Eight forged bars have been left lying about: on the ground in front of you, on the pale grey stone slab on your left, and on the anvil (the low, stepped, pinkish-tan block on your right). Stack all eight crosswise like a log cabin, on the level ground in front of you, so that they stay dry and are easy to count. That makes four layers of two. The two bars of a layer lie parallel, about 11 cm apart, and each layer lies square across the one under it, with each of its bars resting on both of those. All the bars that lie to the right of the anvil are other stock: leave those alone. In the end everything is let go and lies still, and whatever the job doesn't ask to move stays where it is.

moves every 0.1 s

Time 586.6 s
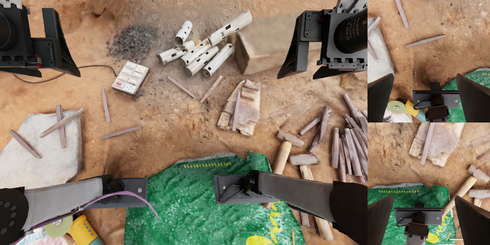C569 R567565306499589545600501499087 L424564307499588548600500501087

R500504503500501500463 L496500499500499500464
R501507506500501500463 L492500499500498500464
R502523520500505500479 L475500496499494500480
R503537533500508500500 L457500494499491500500
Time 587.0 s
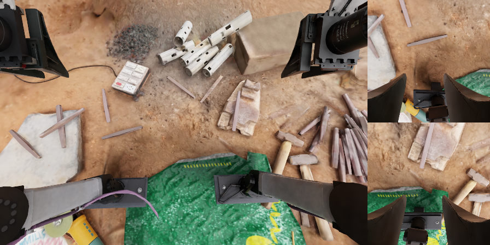C569 R568569311501588547600501498051 L419564306496589546600501507052

R504554542497513500500 L439499492499488500500
R502564548496515500500 L432495492500487500500
R502568549495516501500 L427493492502487500500
R502568547496517501500 L427494492502487500500
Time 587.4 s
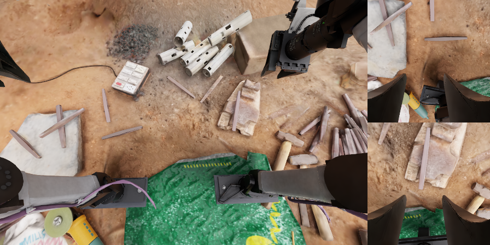C569 R570591328507589544599500485051 L394566303487590541596501528052

R501567536497514501500 L427505492502488500500
R500566526498512500500 L427514493502488500500
R498566512498508500500 L426531493502487500500
R497566504498505500500 L425543493502486500500
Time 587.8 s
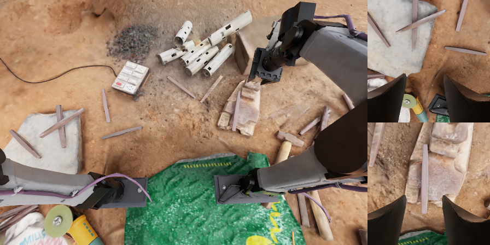C569 R572614338511590543597500475051 L367573300478590538589502545052

R495561494496503501500 L429556489500486497500
R494556489494502501500 L430566487498485495500
R494538490494501501500 L429569488498484495500
R494523494496501501500 L429569487498483495500
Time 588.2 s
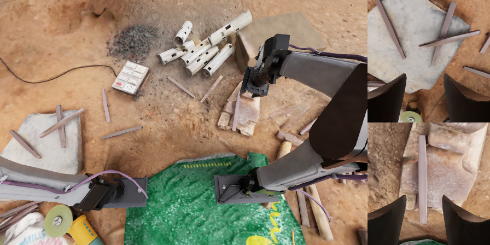C569 R571631334511592537597499474051 L342595298474591533580501560052

R495509500 L429567485498482496500
R496503502 L424562485499481498500
R496503502 L426554487500481501500
R496503502 L429552489500482502500
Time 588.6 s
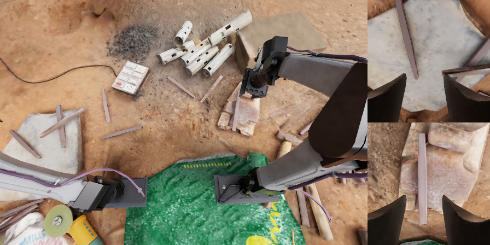C569 R571632334511593536597499474051 L318620294473593525567499574052

R496502502 L448541492500487502500
R496502502 L464532493500490502500
R496502501 L485522493499494500500
R498502500 L495516493499496499500
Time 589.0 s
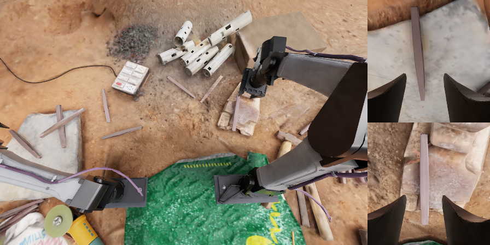C569 R570632334510592537597500474051 L310633293473594522561499579052

L498508494
L500508494
L499505494
L498503495
